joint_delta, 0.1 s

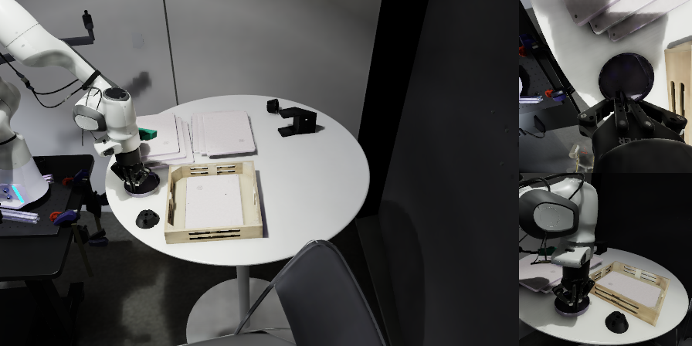R joints 2 -2 -17 -147 -2 144 91, 425 -113 23, -2 -1 -100, 97 -24 -2, 7. Camera 828 -1202 1006, 0 76 -65, 100 0 0

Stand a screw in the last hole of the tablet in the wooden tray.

R500494499487506517490501
